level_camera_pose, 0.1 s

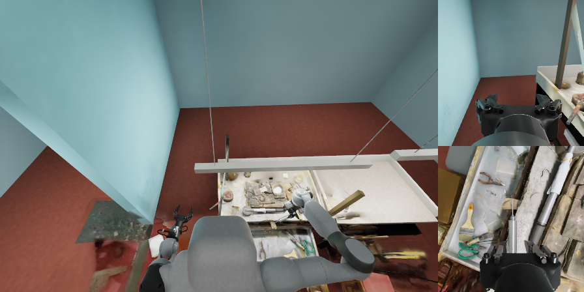R 449 1239 423, -1 100 0, -36 0 93, 40. L -263 1135 456, 14 26 96, 99 -1 -14, 89. Camera 1300, -2 75 66, 100 3 0
R612810356499600500464500593040 L434784364514526596599499486089

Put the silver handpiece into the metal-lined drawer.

R614810354500600500465500594040
